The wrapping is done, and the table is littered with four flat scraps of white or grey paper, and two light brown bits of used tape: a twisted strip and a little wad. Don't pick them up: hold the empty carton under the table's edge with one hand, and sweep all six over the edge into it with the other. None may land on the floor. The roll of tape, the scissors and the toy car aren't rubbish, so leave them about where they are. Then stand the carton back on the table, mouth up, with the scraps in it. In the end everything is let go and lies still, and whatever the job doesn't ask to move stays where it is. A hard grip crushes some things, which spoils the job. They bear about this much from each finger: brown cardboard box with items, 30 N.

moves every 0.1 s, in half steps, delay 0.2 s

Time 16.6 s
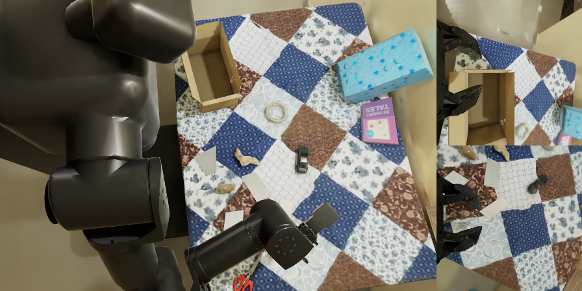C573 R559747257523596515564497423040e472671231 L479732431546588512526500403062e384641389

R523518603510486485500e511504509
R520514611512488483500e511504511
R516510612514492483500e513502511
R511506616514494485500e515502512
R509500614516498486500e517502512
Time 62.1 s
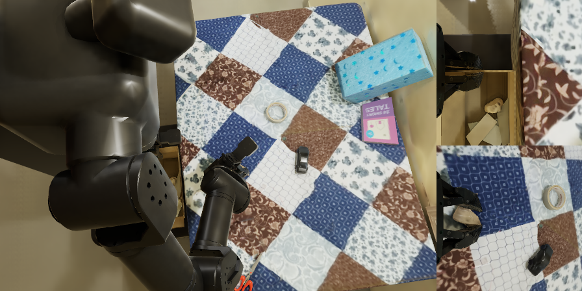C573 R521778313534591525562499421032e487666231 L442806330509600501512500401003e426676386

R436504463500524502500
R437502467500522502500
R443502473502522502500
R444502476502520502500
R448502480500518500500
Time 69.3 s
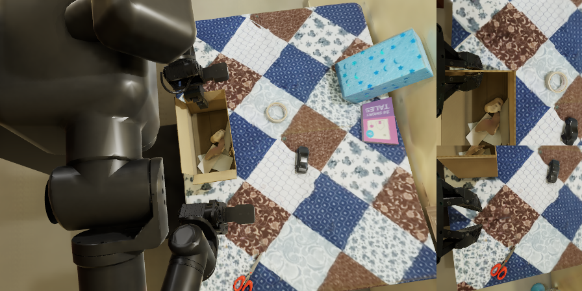C573 R507750263527596501503500400032e472635196 L490759366525597504512500401003e431658427

L500512498
L500514500
L496510500
L494508499
L492506499
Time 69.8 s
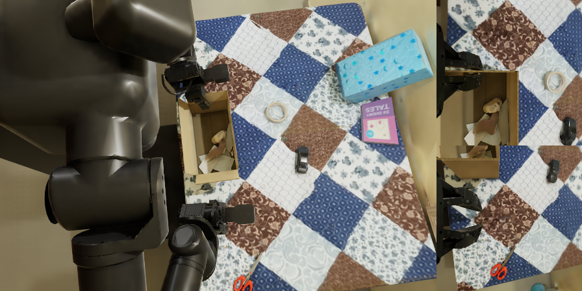C573 R507750263527596501503500400032e472635196 L492761366527596503513500401003e432659426

L492506499
L492506499
L492506499
L492506499
L492504499
L492504499
L492506499
L492506499
L492504499
L492504499
L492504499500502502527
L492506499500502502527
L494504499500500502522
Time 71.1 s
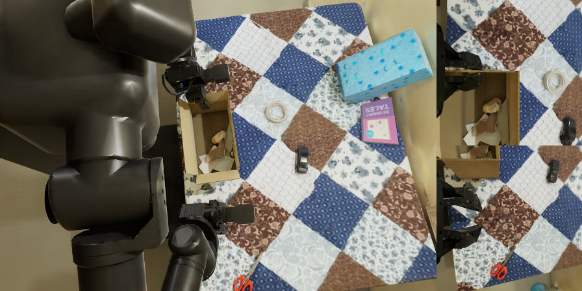C573 R507750263527596501503500400032e472635196 L492762366527596503513500401005e432659426

L500500500500500500509
hold
hold
hold
hold
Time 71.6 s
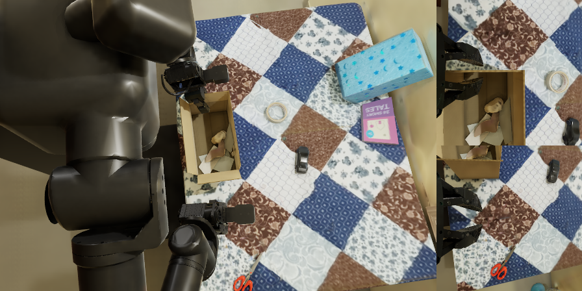C573 R507750263527596501503500400032e472635196 L491762366526597503512500401028e431659426

L494476499500500500519
L488450499500500500519
L478420496500500500529
L472402495500500500521
L469390492498500500527
L466386494498500500519
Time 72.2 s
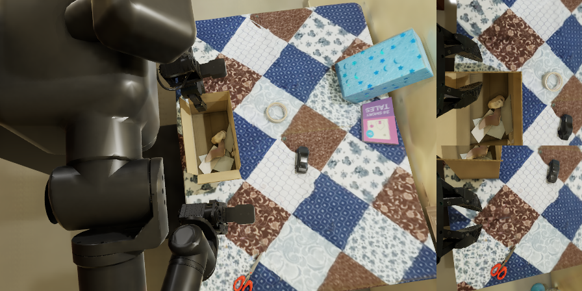C573 R507750263527596501503500400032e472635196 L488751366526597504512501401052e430655430

L479430494498500500513e482472516
L491476495498502500505e486494500
hold
hold
hold
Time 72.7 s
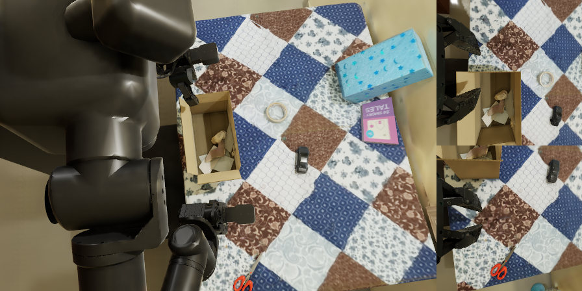C573 R507750263527596501503500400032e472635196 L483734365526596503512500401076e428648435

hold
hold
hold
hold
hold
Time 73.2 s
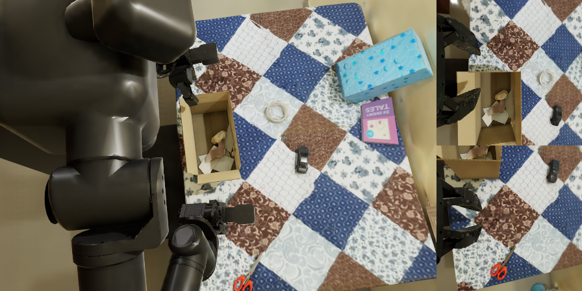C573 R507750263527596501503500400032e472635196 L483734365526596503512500401076e428647435

hold
hold
hold
hold
hold
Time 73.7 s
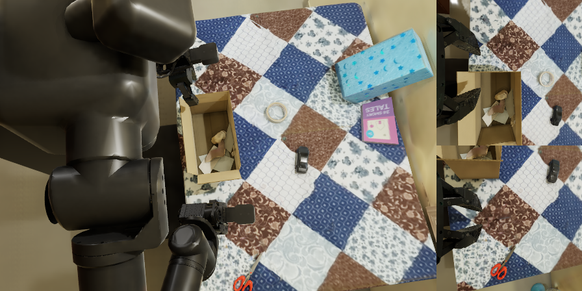C573 R507750263527596501503500400032e472635196 L483734365526596503512500401076e428647435

hold
hold
hold
hold
hold
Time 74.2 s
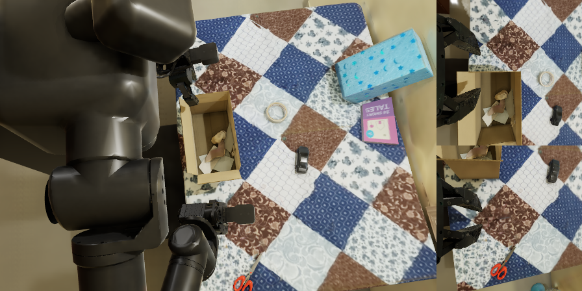C573 R507750263527596501503500400032e472635196 L483734365526596503512500401076e428647435

done
